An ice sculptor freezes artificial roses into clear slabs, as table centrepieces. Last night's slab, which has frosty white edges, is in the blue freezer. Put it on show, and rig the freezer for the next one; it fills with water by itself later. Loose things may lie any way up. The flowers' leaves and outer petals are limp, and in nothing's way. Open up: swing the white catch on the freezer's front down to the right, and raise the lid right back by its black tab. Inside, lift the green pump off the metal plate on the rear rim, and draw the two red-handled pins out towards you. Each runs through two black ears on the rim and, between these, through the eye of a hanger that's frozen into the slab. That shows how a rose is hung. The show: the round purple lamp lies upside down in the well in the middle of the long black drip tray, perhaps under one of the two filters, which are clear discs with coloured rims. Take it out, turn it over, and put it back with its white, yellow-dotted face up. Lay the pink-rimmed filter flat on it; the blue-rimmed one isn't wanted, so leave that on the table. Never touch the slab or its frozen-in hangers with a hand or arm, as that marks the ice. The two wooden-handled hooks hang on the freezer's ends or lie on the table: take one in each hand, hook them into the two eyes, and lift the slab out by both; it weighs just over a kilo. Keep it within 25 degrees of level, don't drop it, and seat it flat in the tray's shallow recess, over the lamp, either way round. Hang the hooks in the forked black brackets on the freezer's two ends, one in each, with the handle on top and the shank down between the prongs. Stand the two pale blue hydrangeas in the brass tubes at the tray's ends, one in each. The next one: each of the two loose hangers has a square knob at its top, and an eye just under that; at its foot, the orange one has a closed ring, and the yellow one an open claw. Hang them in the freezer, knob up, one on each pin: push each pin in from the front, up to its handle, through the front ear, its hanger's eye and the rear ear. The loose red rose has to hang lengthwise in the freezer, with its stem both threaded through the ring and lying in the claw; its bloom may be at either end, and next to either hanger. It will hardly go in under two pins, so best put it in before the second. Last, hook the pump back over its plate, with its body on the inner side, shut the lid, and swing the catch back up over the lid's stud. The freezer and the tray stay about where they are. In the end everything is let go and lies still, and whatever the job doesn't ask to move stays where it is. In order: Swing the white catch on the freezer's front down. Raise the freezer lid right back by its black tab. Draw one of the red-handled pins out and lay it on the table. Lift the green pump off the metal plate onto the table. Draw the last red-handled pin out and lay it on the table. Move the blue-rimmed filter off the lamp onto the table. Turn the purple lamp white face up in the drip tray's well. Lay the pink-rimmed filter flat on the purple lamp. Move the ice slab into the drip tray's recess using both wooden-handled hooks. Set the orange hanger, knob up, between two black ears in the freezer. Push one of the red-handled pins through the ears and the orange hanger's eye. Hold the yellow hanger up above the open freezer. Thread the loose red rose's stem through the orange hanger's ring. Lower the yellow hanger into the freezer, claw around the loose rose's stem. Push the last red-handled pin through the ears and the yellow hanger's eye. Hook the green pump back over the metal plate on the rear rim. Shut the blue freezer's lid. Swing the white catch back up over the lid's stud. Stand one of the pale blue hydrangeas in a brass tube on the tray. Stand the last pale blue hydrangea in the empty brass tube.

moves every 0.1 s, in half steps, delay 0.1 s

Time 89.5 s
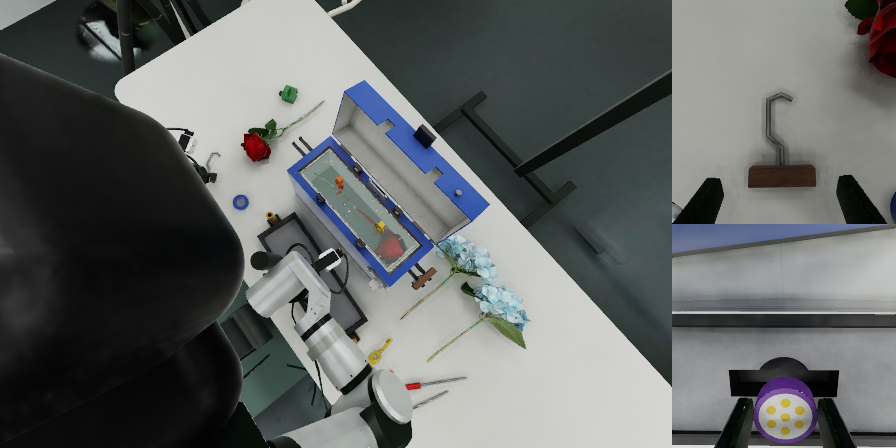C577 R483709260511599507557500418045e514633206 L402710337516588545594499467082e355614277

R507516505
R502516504
R500524503
R500518500
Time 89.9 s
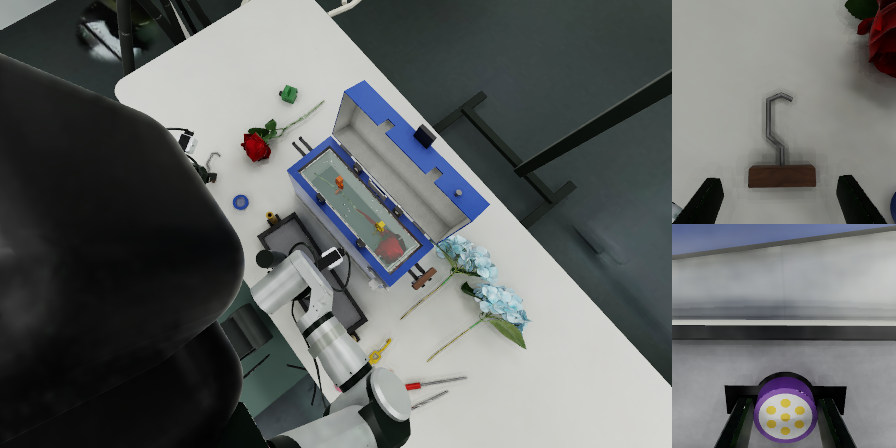C577 R485712261511599507557500418045e513633206 L402710337516588545594499467082e355614277

R497518498
R497522500
R497524498
R498520499
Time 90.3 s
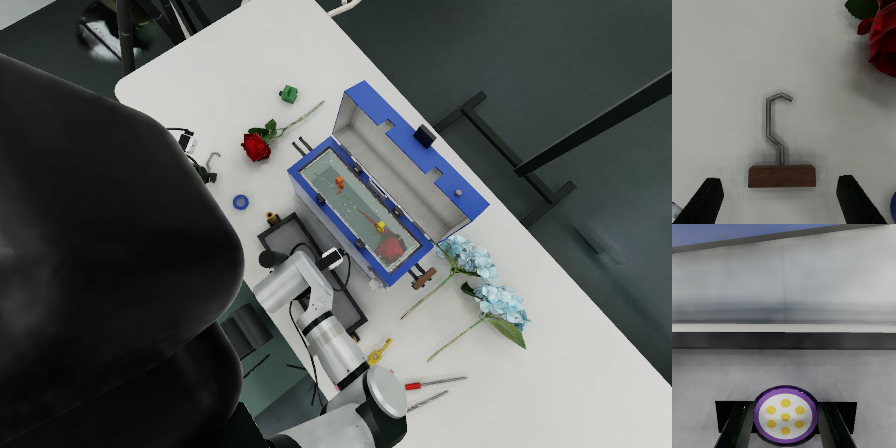C577 R485716262511599507557500418045e512634206 L402710337516588545594499467082e355614277

R497512498500500500514
R498504499500500500513
R497502498500500500510
hold
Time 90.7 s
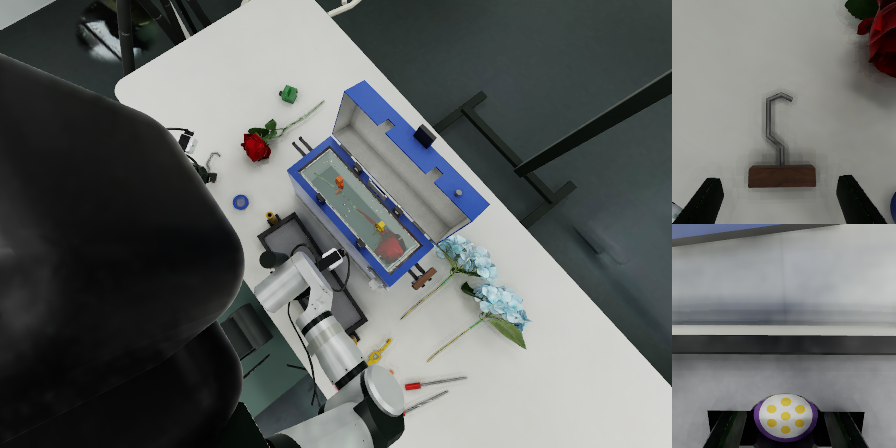C577 R485718262511599507557500418057e511635207 L402710337516588545594499467082e355614277

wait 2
R498490499
R498478499
R502480501
R504480501
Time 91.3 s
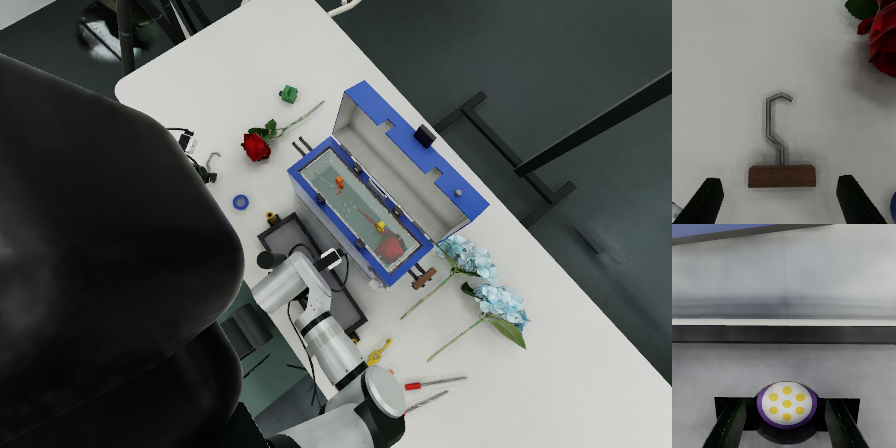C577 R484715261511599507557500418057e512634206 L402710337516588545594499467082e355614277

R504474501
R504480501
R501480498500500500506
R499476494500502500506
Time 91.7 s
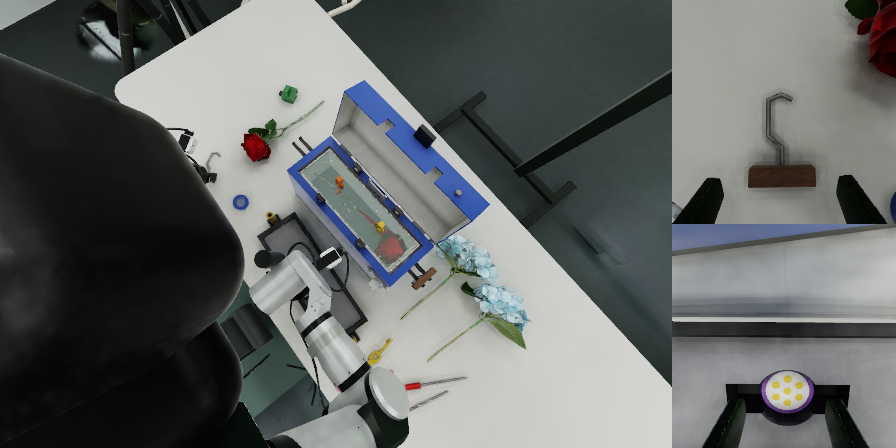C577 R483711261511599507557499418060e513634206 L402710337516588545594499467082e355614277

R501480498
R499482494
R494480491
R495486494
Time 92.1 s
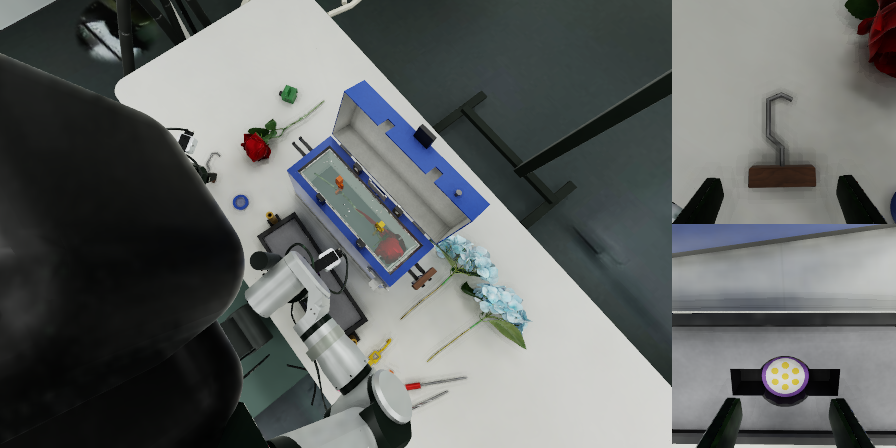C577 R482706260511599507556500417063e514633205 L402710337516588545594499467082e355614277

R498494496
hold
hold
hold
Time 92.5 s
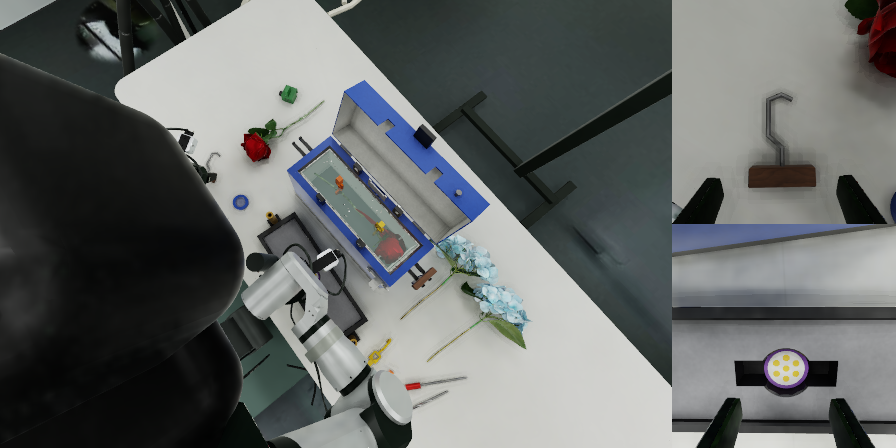C577 R482706260511599507556500417063e514633204 L402710337516588545594499467082e355614277

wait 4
R503502492500500503500e502498487
R512506472503500507500e507496456
R524506446505500511500e508488415
R535504419505500511500e506478381
R542496400507498507500e502462362
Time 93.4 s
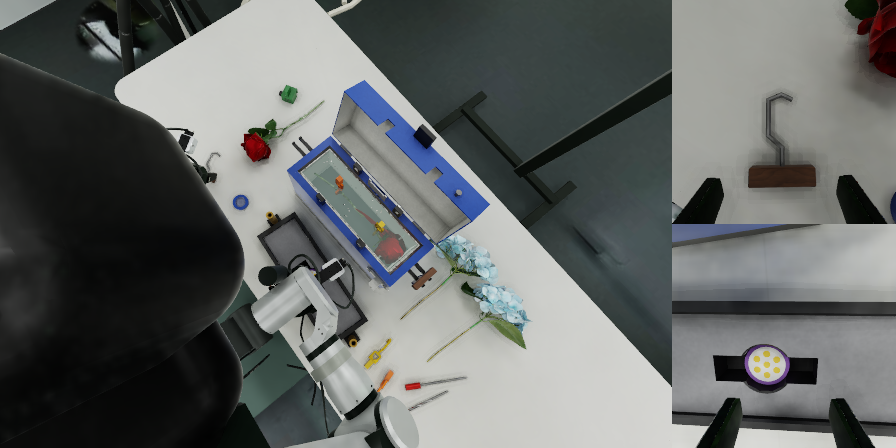C577 R485706253506599511557506418063e515631193 L402710337516588545594499467082e355614277

R546486390508494503500e500442358
R543476391506490499500e496428370
R537470403504488498500e495426393
R524470424504488498500e495434421
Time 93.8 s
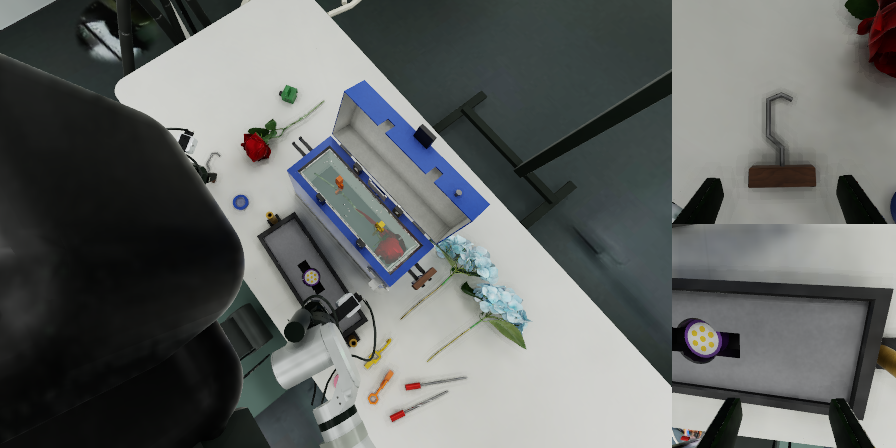C577 R493702233503599517562512423063e515621168 L402710337516588545594499467082e355614277

R515480452502492497500e496456453
R505492479e498482482
hold
hold
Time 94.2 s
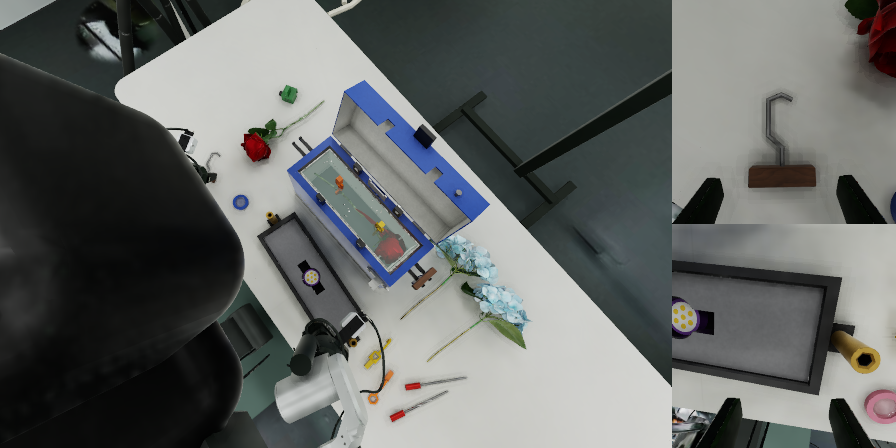C577 R496699225503598518566511426063e514612158 L402710337516588545594499467082e355614277

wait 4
R508510486498502499500e497494493
R525534444495506497500e488480475
R543558388487510494500e478462455
R545564346484510491500e474452447
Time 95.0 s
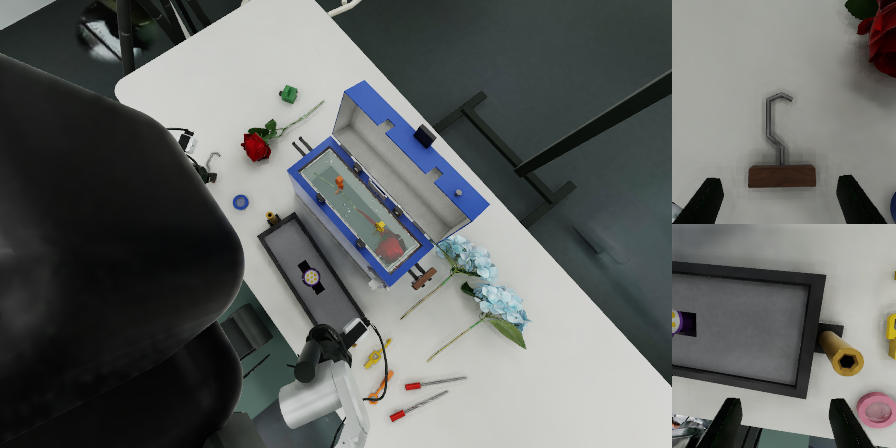C577 R499703219506598517564510424063e513610156 L402710337516588545594499467082e355614277

R535552343483506493500e476452454
R520532382485504497500e484464471
R508512447494502498500e494484488
R502502487
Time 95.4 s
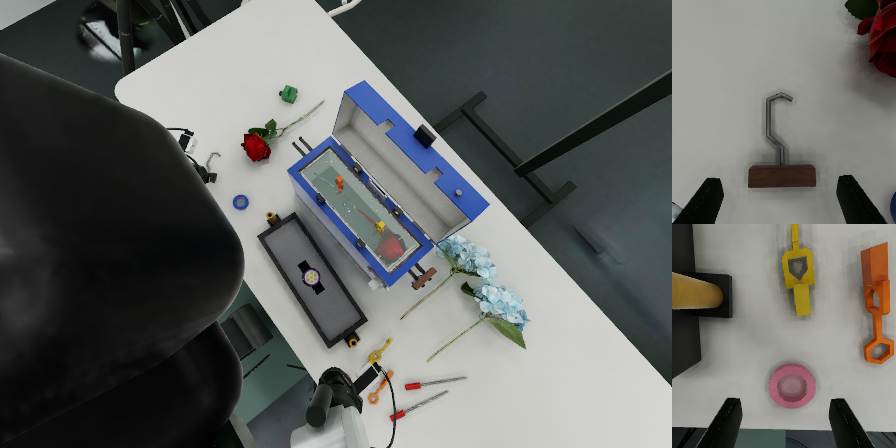C577 R506712195510599509562500421063e509602148 L402710337516588545594499467082e355614277

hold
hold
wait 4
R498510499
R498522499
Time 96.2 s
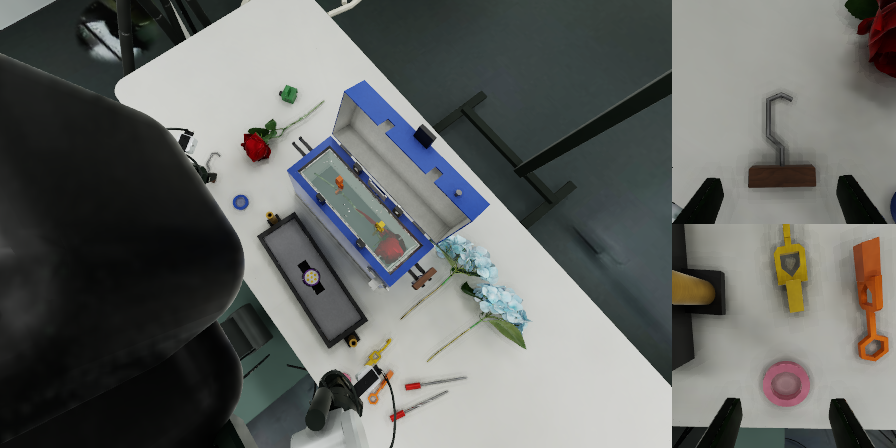C577 R506713193511599508561500421063e509602148 L402710337516588545594499467082e355614277

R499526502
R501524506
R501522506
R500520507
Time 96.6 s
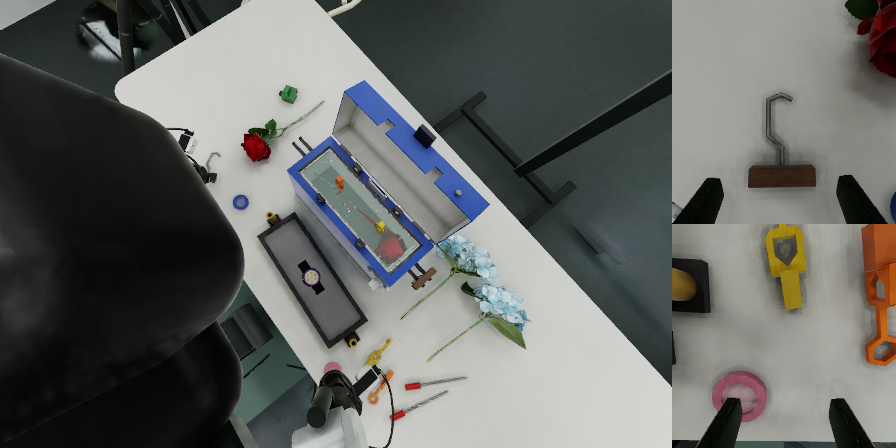C577 R505718193510599508561500421063e508605149 L402710337516588545594499467082e355614277

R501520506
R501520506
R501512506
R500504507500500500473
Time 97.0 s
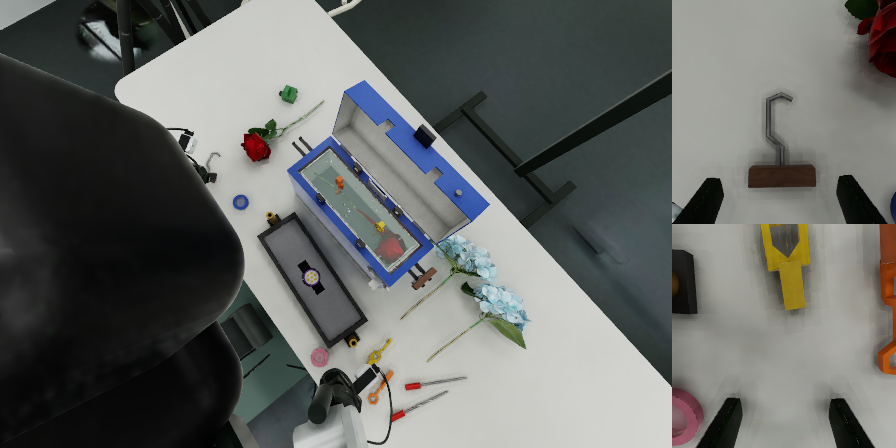C577 R505721193510599508561500421063e507608150 L402710337516588545594499467082e355614277

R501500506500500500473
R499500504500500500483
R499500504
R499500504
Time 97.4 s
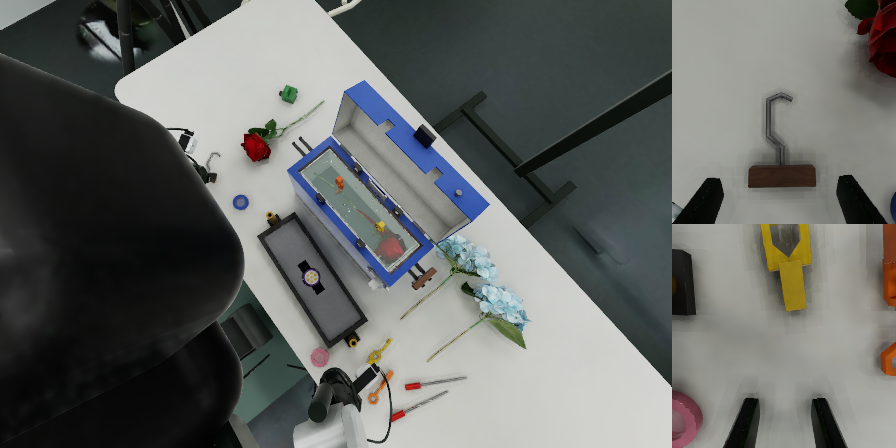C577 R506721193511599507561499421036e507608150 L402710337516588545594499467082e355614277

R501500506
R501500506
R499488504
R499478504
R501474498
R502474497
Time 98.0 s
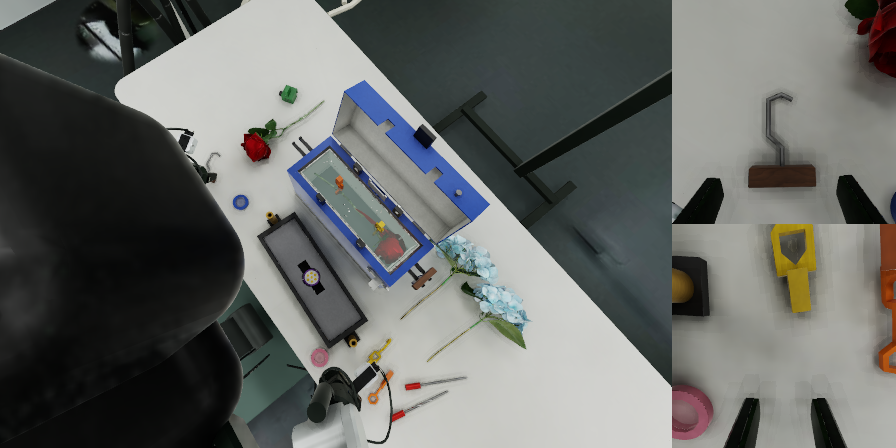C577 R505718194510599508561500421036e508606149 L402710337516588545594499467082e355614277

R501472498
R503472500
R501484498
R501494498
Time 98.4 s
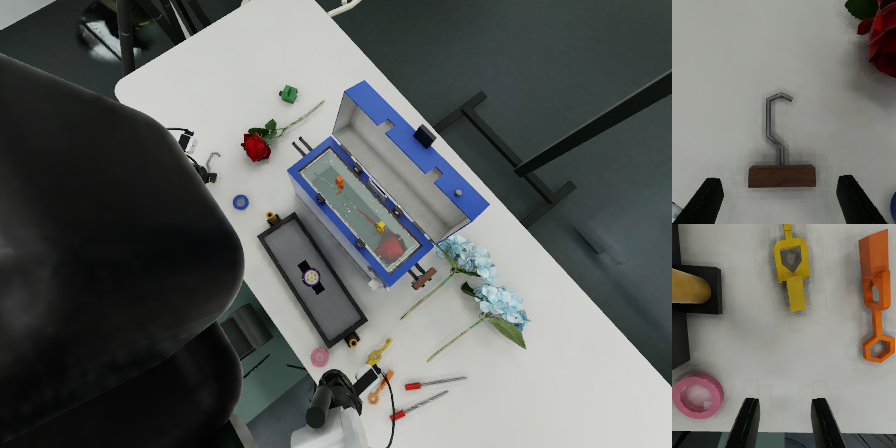C577 R505713193510599508561500421036e509603148 L402710337516588545594499467082e355614277

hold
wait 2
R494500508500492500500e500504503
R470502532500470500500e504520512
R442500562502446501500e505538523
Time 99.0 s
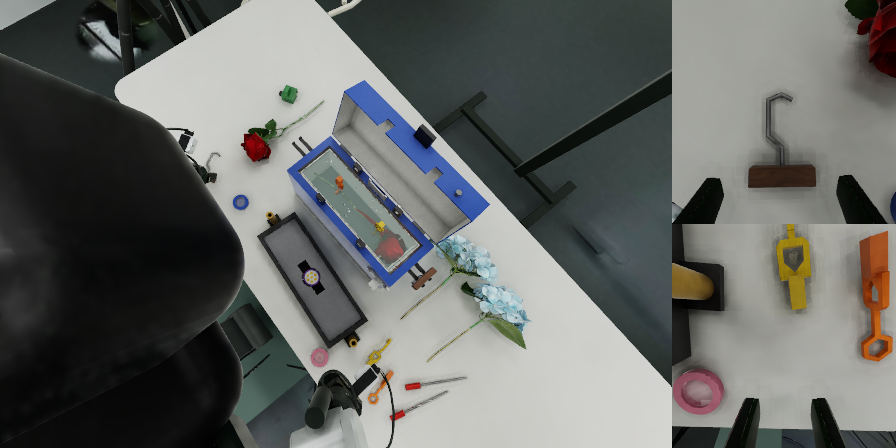C577 R503713195510599507569499427036e509604149 L402710337516588545594499467082e355614277

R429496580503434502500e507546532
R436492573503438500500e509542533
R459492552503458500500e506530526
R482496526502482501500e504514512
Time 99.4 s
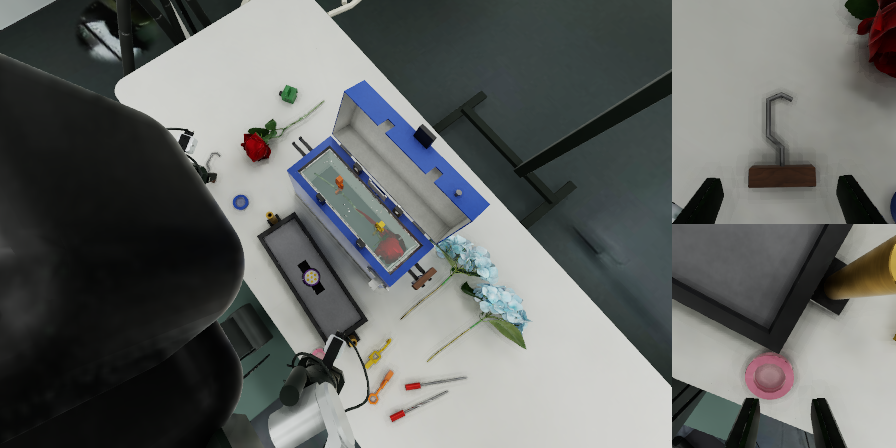C577 R491712207506599512592499461036e510611154 L402710337516588545594499467082e355614277

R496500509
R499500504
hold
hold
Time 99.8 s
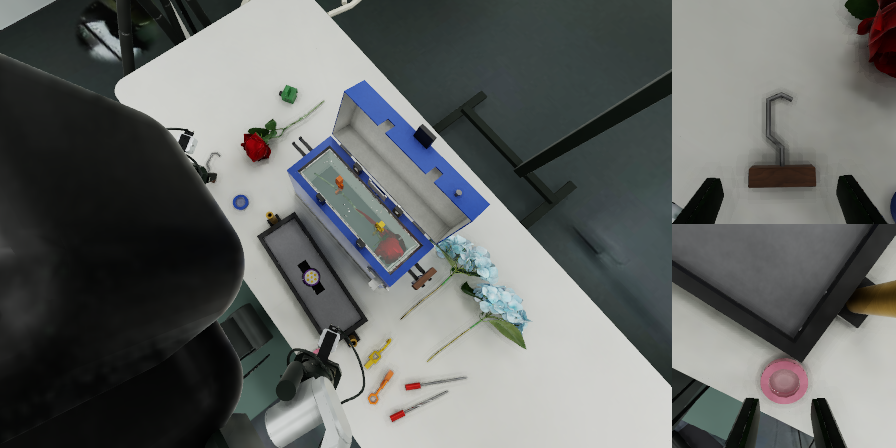C577 R491712208505599512592500462036e510612155 L402710337516588545594499467082e355614277

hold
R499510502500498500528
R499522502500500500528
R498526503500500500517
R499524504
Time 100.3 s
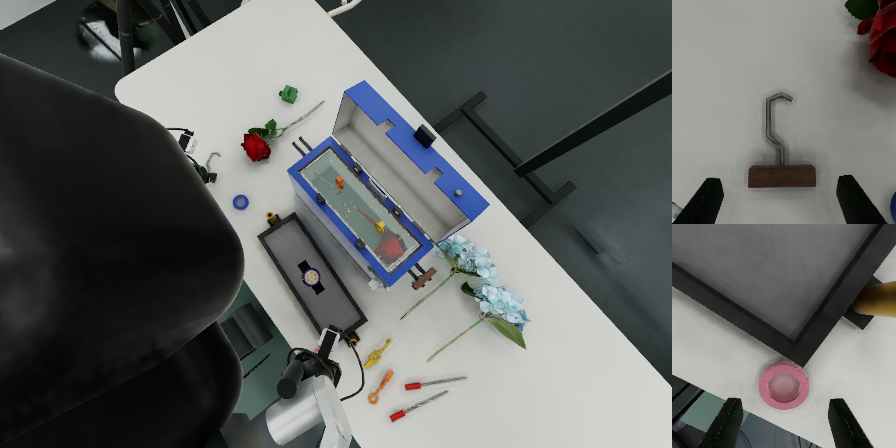C577 R491715208505599511593500462062e510613156 L402710337516588545594499467082e355614277

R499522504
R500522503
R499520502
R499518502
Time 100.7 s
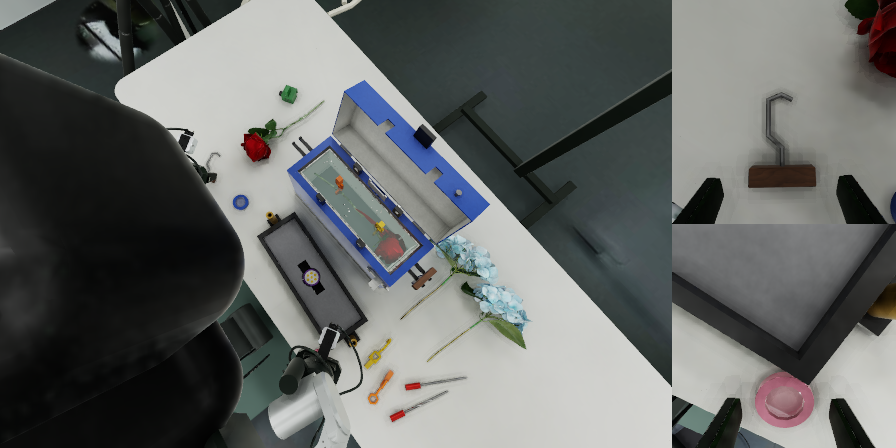C577 R491719208505599511593500462063e509616157 L402710337516588545594499467082e355614277

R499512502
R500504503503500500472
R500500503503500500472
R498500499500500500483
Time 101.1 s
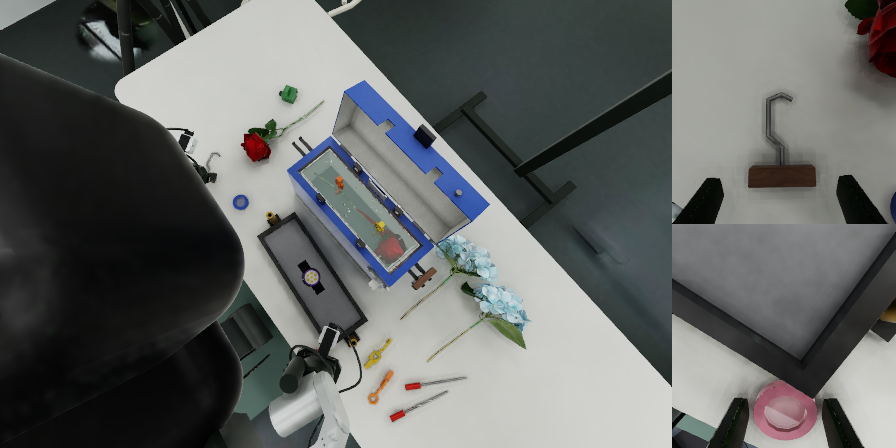C577 R491721209505599513593500462045e508617157 L402710337516588545594499467082e355614277

R501502498500500500491
R501502498500500500491
R500500500500500500491
R500490500
R501480498
R501474498
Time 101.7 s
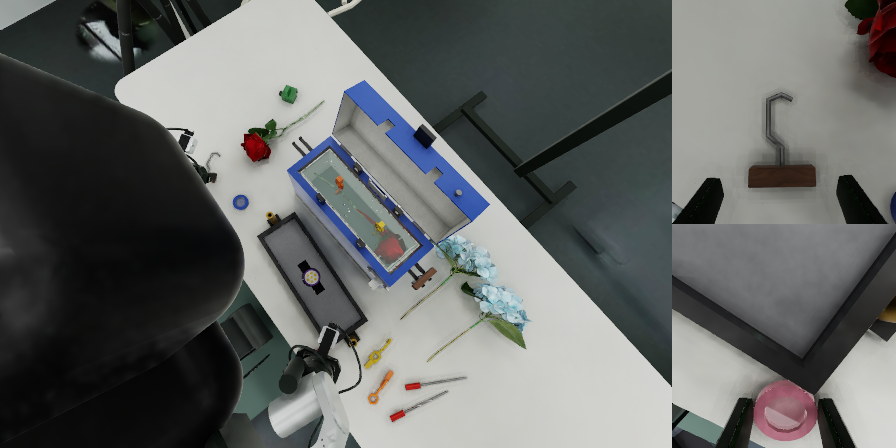C577 R491719209505599513593500463045e509616157 L402710337516588545594499467082e355614277

R501474496
R500474497
R500474497
R501484498
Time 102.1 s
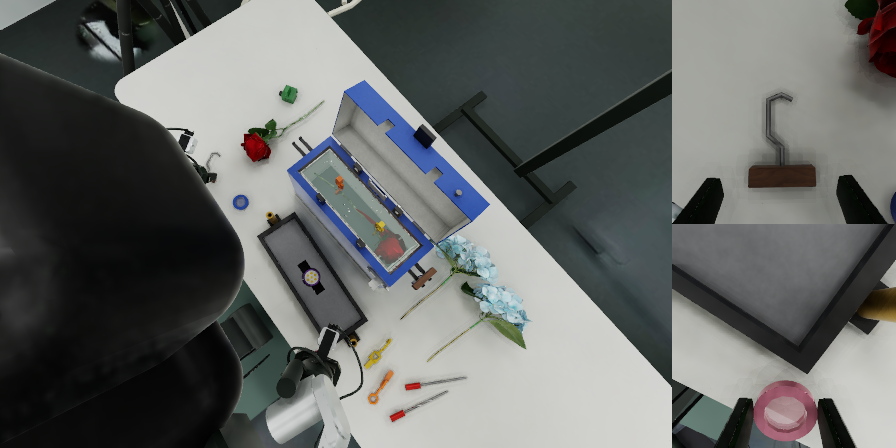C577 R491714209505599513593500463045e510614156 L402710337516588545594499467082e355614277

R501496498
R501500498
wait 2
R472490532505508506490e485518504
R414462604517522517490e450554511
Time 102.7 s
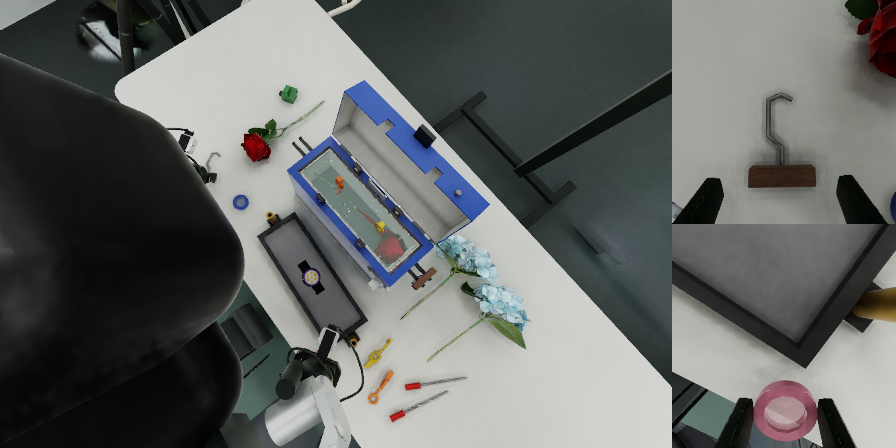C577 R490713209505599513592500462045e509614156 L402710337516588545594499467082e355614277

R375430656528534527490e416582522
R396428633524530525490e420566519
R454462561511516513490e459530510
R488492514502504504490
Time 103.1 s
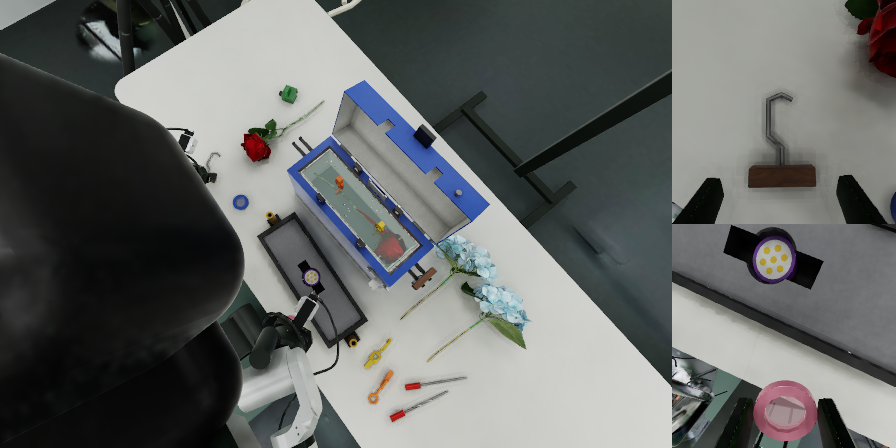C577 R472701233495596527582519447045e498625158 L402710337516588545594499467082e355614277

hold
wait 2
R504504508498504499490e497508508
R519516525496512495490e490526527
R536526553493522490490e483548554
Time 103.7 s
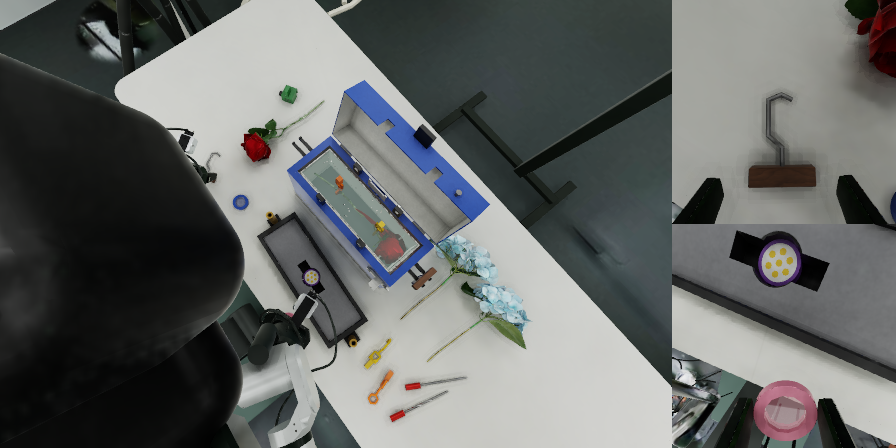C577 R473703234497597525581517443045e495629163 L402710337516588545594499467082e355614277

R544526576488530489490e478562583
R540518592488534489490e473564604
R531508595489534492490e473556611
R516498588489532495490e474544606
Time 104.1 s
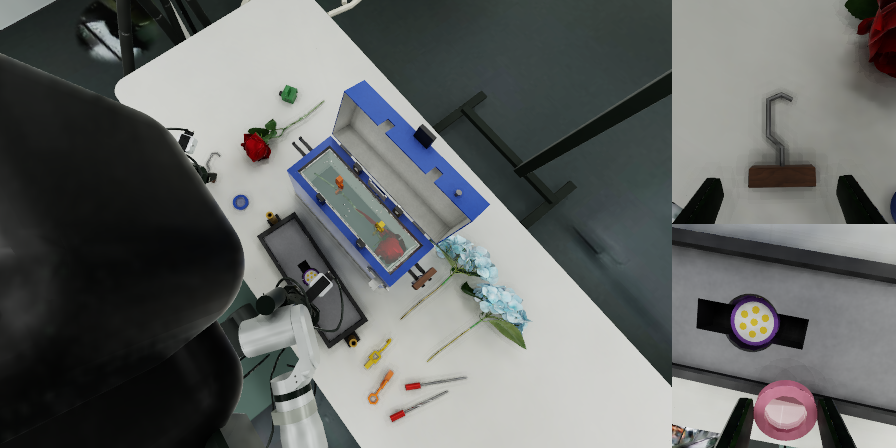C577 R481708249509599513566504425045e491638178 L402710337516588545594499467082e355614277

R506492571490526497490e477530591
R501490547496514499490e484516560
R501494523e494506525
R501498506
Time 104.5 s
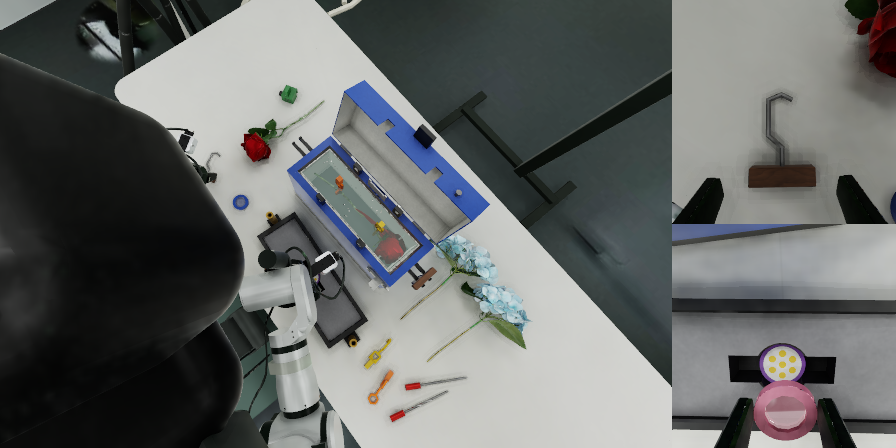C577 R481706259511599508557500418045e488643191 L402710337516588545594499467082e355614277

hold
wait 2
R508508506
R514518512
R512514511
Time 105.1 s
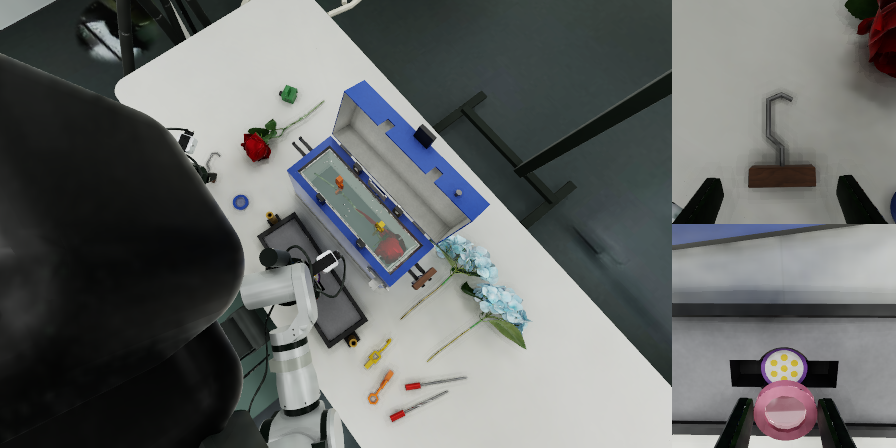C577 R482708260511599507557500418045e488643192 L402710337516588545594499467082e355614277

R509516509
R509522509
R508516506
R504514505e511498508
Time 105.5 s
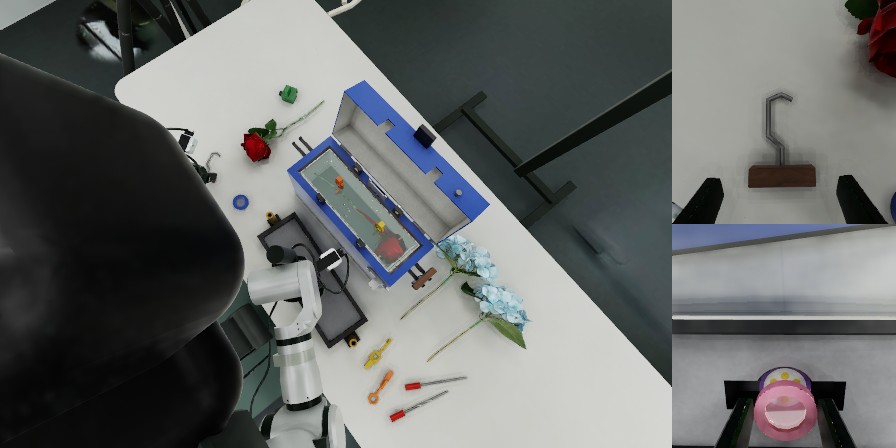C577 R484711261511599507557500418045e488644193 L402710337516588545594499467082e355614277

R500516503e511498508
R501520498
R502520497
R500512497497500500514
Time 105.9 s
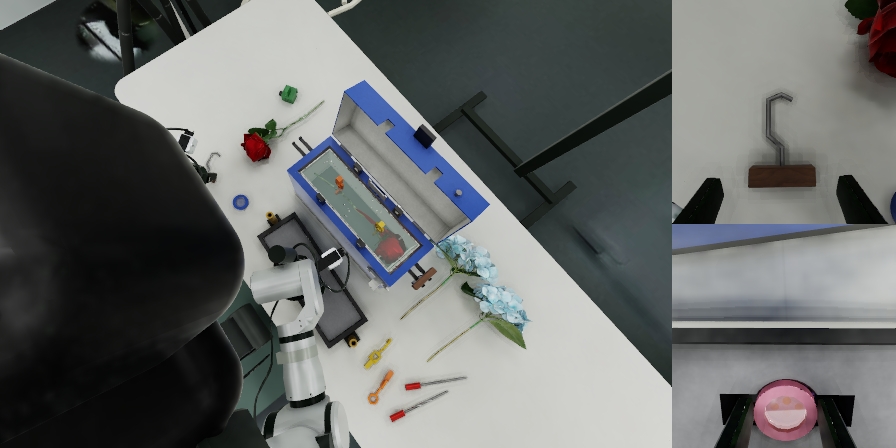C577 R484715261511599508557500418045e490643195 L402710337516588545594499467082e355614277

R498504499500500500513
R499500502500500500510
hold
hold
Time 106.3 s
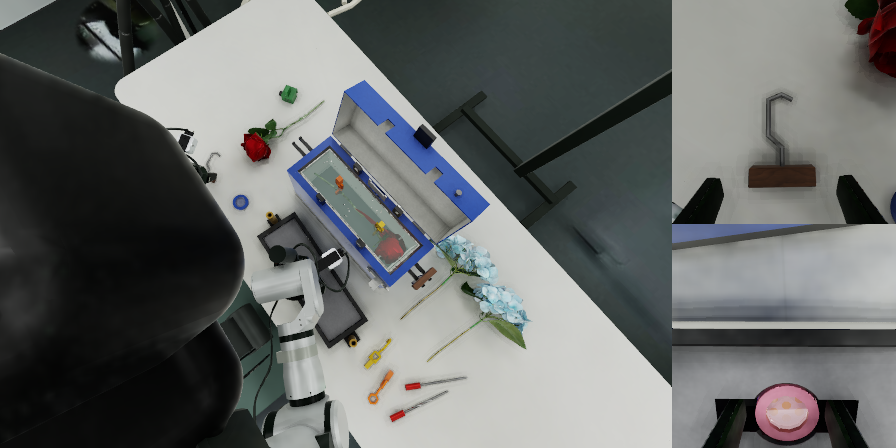C577 R484716261511599507557500418057e490643195 L402710337516588545594499467082e355614277

hold
R500488500
R498476499
R500480500
R501482496500500500525
R497476493500500500525
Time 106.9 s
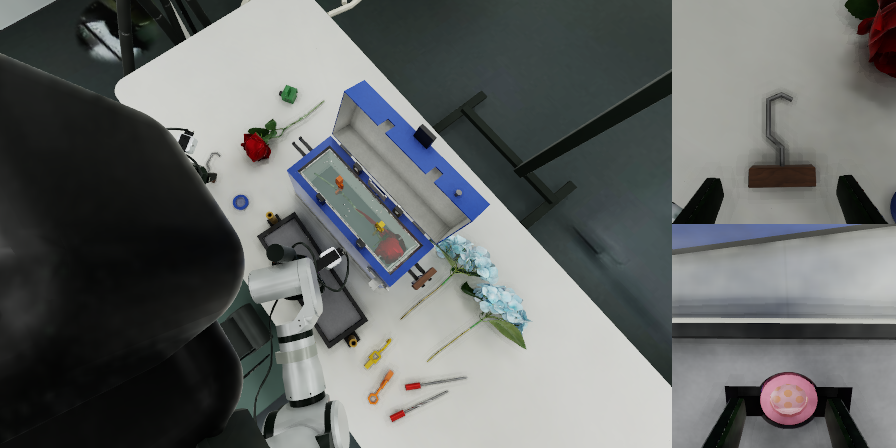C577 R484711261511599507557500418068e490643194 L402710337516588545594499467082e355614277

R496482495500500500515
R493484490e512496494
R490482486e511496491
R494484491
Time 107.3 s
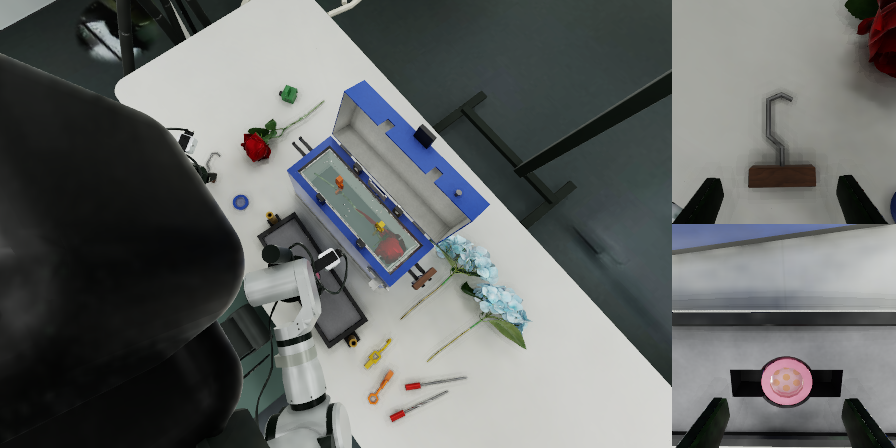C577 R482707260511599507557500418082e491643194 L402710337516588545594499467082e355614277

R498494496
hold
R501502496
R501502496
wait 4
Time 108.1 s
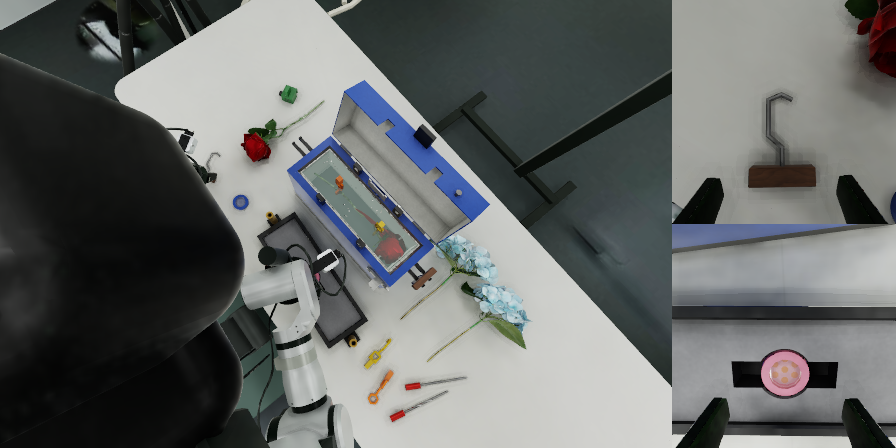C577 R482707259511599507557500418082e492643193 L402710337516588545594499467082e355614277

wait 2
R508498496e506498495
R531492480501500496500e523490482
R565482460498500489500e545480464
R595470442496498485500e565466450
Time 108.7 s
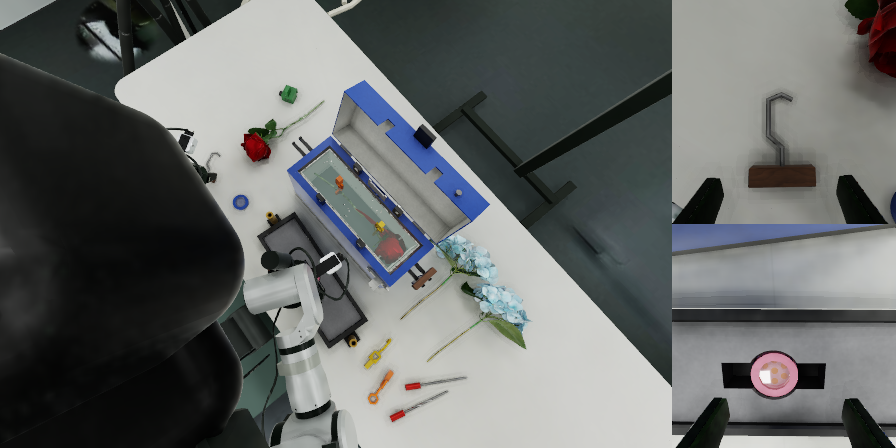C577 R486705256513599507557499418082e495641190 L402710337516588545594499467082e355614277

R612456432496496482500e577450439
R618442424495494479500e583436434
R615430424496494478500e583422434
R605422427496494478500e576414438
